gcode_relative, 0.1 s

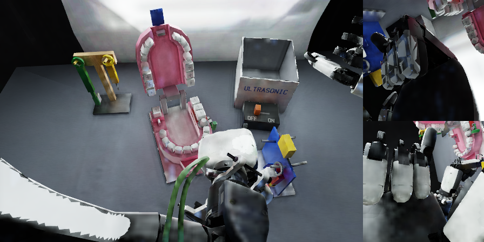R 450 -198 234, 50 26 -83, -25 -87 -42, 64, tips 37 117 71, 39 29 80, 25 72 4, 39 72 -9, 54 69 -26. L 348 -81 61, 9 -82 -56, 99 11 0, 39, tips 30 -101 70, 31 -39 72, 17 -69 6, 32 -69 -7, 46 -70 -20. Camera 180 42 485, 59 3 -81, -1 -100 -5

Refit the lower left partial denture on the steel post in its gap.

T1 G91 G1 X0.0 Y0.0 Z0.0 A0.0 B0.0 C0.0 S61.6
T2 G91 G1 X0.2 Y-3.9 Z-2.2 A0.0 B0.0 C0.0 S35.4
